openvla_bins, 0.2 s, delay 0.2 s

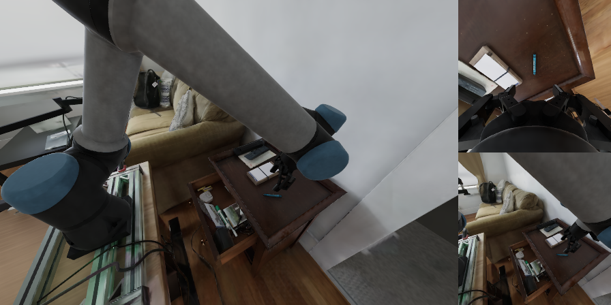R 175 107 546, -31 71 64, -12 63 -76, 85. Camera 547, -3 -77 -64

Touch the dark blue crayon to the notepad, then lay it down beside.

128 128 128 127 129 128 255
